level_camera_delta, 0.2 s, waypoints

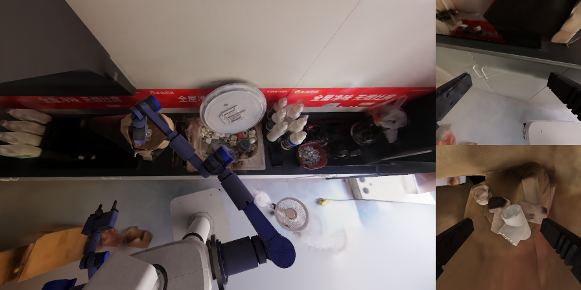R -422 732 293, -41 91 8, -4 -11 99, 74. L -675 936 -98, -21 53 82, 97 0 25, 82. Base. Head -28 47. Camera 1050, 0 96 29, 100 0 0

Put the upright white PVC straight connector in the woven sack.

R520468498500500501499 L500500500 B500500500 E501500
